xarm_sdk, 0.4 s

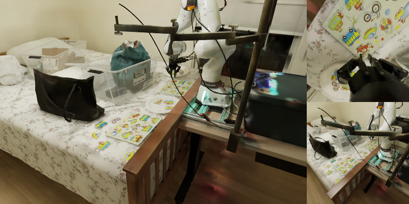R 390 -339 50, -5 -1 -100, 70 71 -4, 28. Camera -228 1201 718, 41 -77 -49, -88 -47 0
arm.set_servo_cartesian([390.1, -339.0, 49.9, -177.9, -1.6, 135.4])
arm.set_gripper_position(273)

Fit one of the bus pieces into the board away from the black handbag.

arm.set_servo_cartesian([424.5, -435.7, 72.3, -176.7, 0.3, 134.3])
arm.set_gripper_position(270)
